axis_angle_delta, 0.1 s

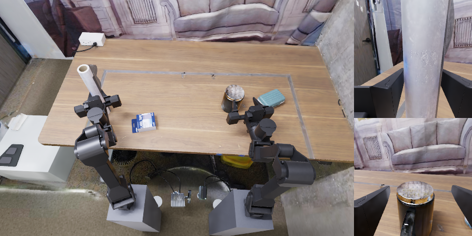R 402 -220 156, 98 21 1, 21 -98 1, 85. L 421 429 153, 92 39 4, 39 -92 0, 42. Camera -134 34 903, 51 3 -86, 5 -100 -1

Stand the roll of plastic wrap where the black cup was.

right position: 0.0 0.0 0.0; gripper: 8.6
left position: 0.0 0.0 0.0; rotation: 0.35 -0.84 -0.41 0.1; gripper: 8.0
